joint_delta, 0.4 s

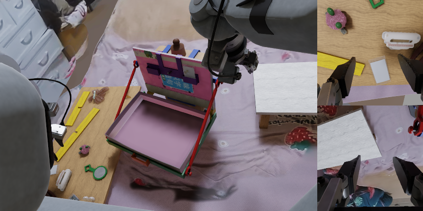R joints -100 -54 72 104 1 12 -63, 554 -223 359, 48 -17 -86, 34 94 0, 48. L joints 100 58 -20 -103 -59 6 41, 360 431 151, -10 10 -99, -99 -13 9, 57. Camera 1 -193 860, 61 29 -74, 19 -96 -22

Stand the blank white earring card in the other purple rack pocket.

R490522482456472549519501 L524485528490488562432499
